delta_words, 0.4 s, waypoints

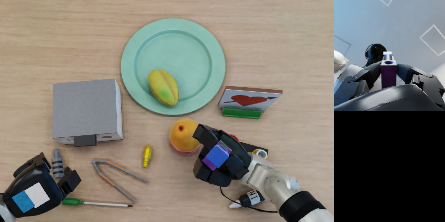R 72 512 76, -21 -96 -18, -72 3 70, 23, tips -7 65 133, -8 96 127, -46 39 61. L -247 682 55, -9 86 50, 98 -2 20, 43, tips 5 58 126, 6 112 132, 44 45 57. Camera 728, -2 96 27, 100 2 0

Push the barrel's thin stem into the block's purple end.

R right 0 close 21t500500500i500501500 L left 3 down 30 away 15 tipaway 0 close 3t500500500i500500500
